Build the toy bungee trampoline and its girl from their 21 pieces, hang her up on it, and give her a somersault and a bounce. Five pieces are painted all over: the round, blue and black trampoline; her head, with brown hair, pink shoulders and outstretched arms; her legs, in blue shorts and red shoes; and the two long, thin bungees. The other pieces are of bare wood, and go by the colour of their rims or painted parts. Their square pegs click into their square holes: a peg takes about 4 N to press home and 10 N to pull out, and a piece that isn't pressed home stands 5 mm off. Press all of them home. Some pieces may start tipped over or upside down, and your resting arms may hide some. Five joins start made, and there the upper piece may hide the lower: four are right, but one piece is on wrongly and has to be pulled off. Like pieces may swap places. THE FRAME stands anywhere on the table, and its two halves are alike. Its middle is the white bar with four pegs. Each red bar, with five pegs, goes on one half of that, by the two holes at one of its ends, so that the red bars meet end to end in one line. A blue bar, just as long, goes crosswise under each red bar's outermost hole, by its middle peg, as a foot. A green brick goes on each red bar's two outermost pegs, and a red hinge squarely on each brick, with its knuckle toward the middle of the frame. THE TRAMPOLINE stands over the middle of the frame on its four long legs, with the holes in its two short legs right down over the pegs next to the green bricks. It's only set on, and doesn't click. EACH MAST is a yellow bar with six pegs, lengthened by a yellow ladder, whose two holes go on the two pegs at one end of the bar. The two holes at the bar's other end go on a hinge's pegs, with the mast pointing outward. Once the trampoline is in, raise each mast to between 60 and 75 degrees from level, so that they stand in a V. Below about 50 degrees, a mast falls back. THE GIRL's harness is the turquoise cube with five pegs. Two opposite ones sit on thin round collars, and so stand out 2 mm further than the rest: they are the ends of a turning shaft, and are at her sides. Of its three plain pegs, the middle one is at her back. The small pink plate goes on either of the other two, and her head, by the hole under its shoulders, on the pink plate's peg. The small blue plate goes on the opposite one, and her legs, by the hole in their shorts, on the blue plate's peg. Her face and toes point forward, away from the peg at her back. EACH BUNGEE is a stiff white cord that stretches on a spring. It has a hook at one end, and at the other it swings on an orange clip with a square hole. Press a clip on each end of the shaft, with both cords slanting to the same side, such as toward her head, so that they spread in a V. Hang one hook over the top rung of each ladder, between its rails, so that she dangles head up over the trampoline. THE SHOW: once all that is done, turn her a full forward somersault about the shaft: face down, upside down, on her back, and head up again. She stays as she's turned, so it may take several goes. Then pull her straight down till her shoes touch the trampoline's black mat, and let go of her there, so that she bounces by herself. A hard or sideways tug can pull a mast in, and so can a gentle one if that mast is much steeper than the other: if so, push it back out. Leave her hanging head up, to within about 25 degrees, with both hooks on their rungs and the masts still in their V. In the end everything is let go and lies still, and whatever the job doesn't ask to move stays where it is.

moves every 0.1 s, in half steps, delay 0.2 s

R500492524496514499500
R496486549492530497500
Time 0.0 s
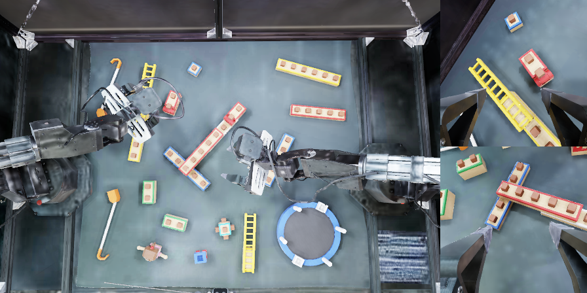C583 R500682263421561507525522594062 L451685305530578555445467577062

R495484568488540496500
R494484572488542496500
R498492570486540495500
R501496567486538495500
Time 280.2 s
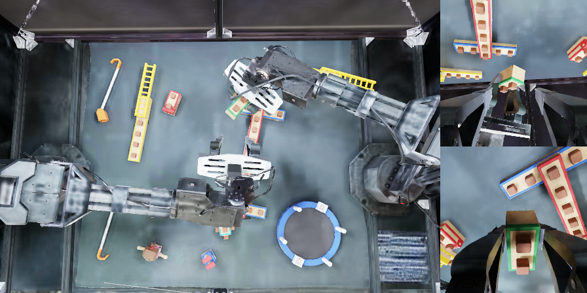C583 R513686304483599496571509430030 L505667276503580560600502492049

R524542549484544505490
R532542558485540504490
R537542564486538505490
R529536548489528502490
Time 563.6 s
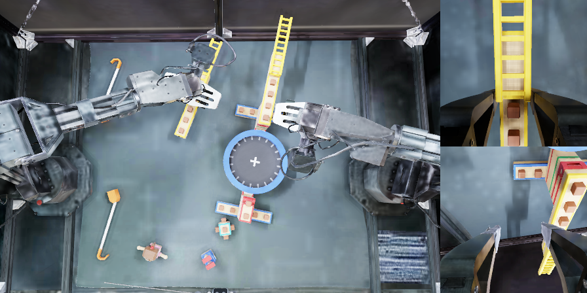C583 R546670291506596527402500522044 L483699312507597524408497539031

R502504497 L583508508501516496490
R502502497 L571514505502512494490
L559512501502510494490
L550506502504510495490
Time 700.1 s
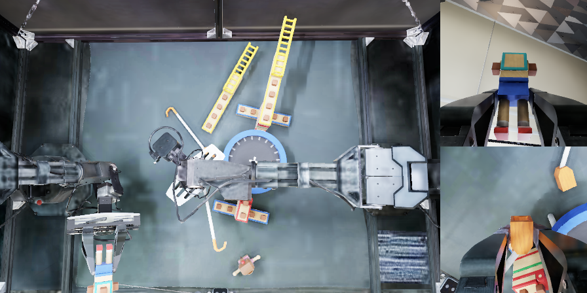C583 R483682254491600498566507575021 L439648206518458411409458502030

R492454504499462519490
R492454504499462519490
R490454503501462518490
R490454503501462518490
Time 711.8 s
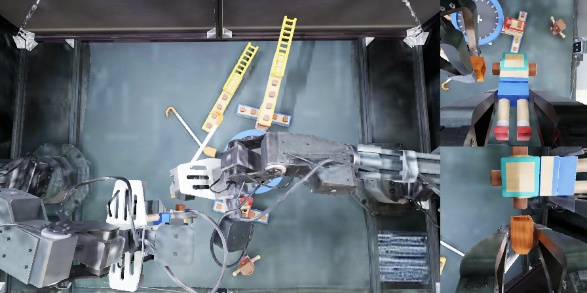C583 R478633246433570475427432502021 L473627234533594500501499600030

R502496487
R502496487
R501496488497500500490 L502500501
R501496488 L502500504502498501490
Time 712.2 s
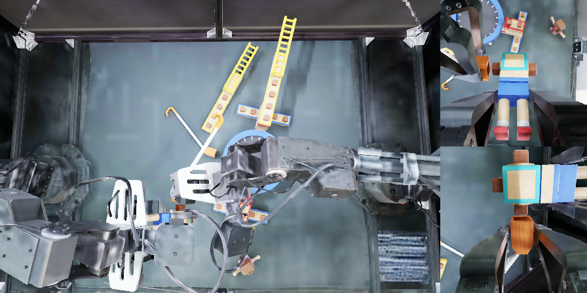C583 R478633245434571475427432502021 L473627234533594500501499600030

R501496488 L501500508
R502496487 L501502508
R503496490 L501504508
R503496490 L503504507
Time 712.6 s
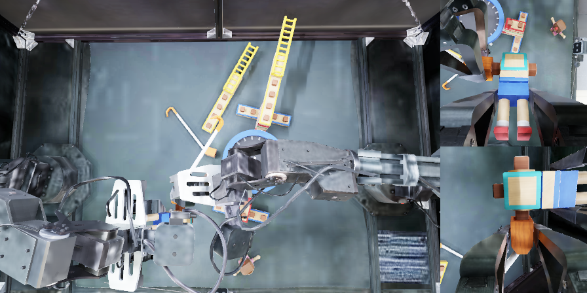C583 R478633244433570475427432503021 L473627234533594500501499600030

R501498491 L503504507
R501496491 L503504507
R501496491 L503504507
R501496491 L503504507
R501496491 L503504507
R503496492 L501502506
R502496494 L501500506
R502498494 L501500506
R502498494 L501502506
R502498494 L501502506
R502498494 L501502506
R502498494 L501502506
R502500494 L501502506
R500498493 L501502506
R501500496 L501502506
R501500496 L500502503
R501500496 L500502503
R501500496 L500502503
R501500496 L500502503
R499500494 L500502503
R499500494 L500502503
R501500496 L500502503
R499500494 L500502503
R501496464496496499490 L503500520506494499490
R503492435491494499490 L506500536511490498490
R505494429491492499490 L506500536511490498490
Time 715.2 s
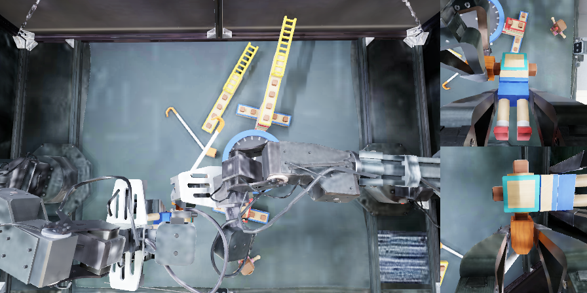C583 R479632243433570475427432503021 L473627234533594500501499600030

R503492421490488500490 L508498547514488498490
R505488402487484501490 L511498567517482497490
R507488384484480501490 L513498581521478495490
R509484368482476501490 L517496596524474495490
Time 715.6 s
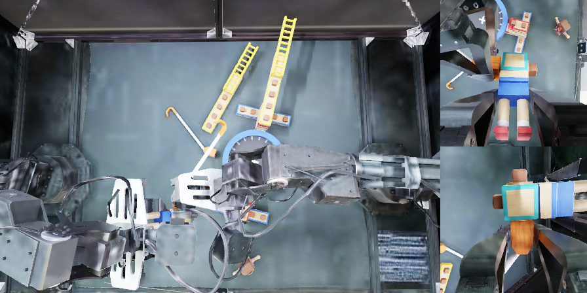C583 R479633242434571475426433507021 L473627235533594503501496600030

R508486370482476501490 L515496595521476495490
R509486375483478503490 L516498593518476496490
R509484375483478503490 L516496593518476496490
R506486376484478501490 L516498593518476496490
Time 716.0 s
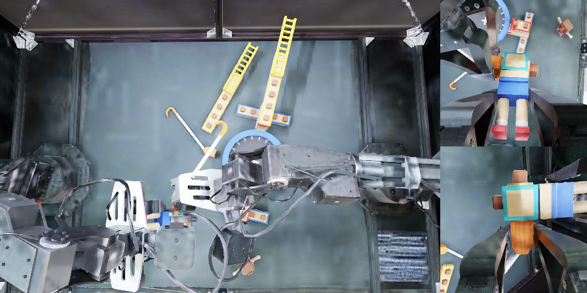C583 R479633242434571474426433508021 L473627235533594505501494600030

R506488400490482503490 L511498570511482498490
R503490421493486503490 L508498550506486499490
R501492434498488503490 L506500539503488500490
R501492434498488503490 L507500537501488498490
R502492447498488503490 L506500529500490500490
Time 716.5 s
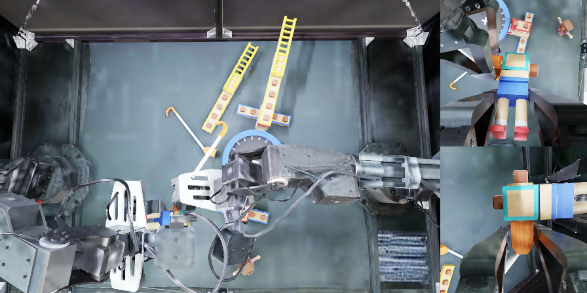C583 R479633242434571474426433508021 L473627235533594505501494600030

R501492458499492502490 L504500522498492499490
R499492467500492503490 L503498517498494499490
R498494472500494503490 L501500513497496500490
R498494479503496502490 L500500510
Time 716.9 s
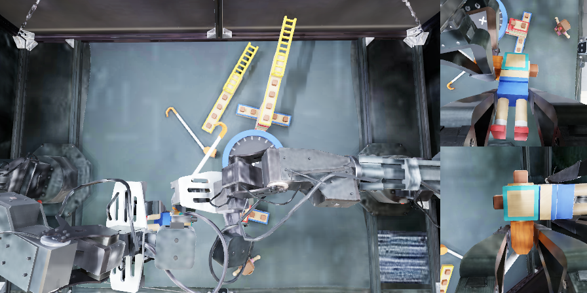C583 R479633241434571475426433507021 L473627234533594504501496600030

R499494484 L499500504497498500490
R497494490 L498500499496500499490
R498494496503498502490 L498500496494500501490
R497494498 L496500495
